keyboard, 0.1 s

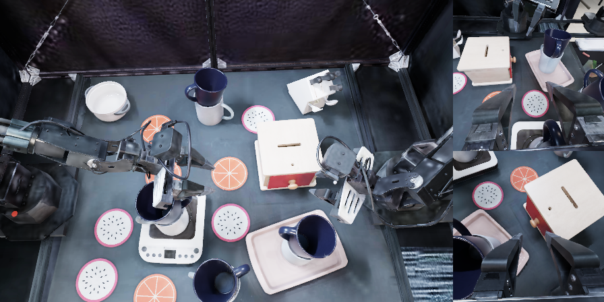R 186 678 262, -57 75 35, 44 -8 89, 33. L -45 628 253, 89 45 -2, 2 -8 -100, 44. Camera 839, -1 89 45, 100 2 0

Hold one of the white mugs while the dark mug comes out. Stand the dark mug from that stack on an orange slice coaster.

R> d10 f4 s8 e1 j1 x1 L> d10 f3 s7 i1 e1 j1 x1
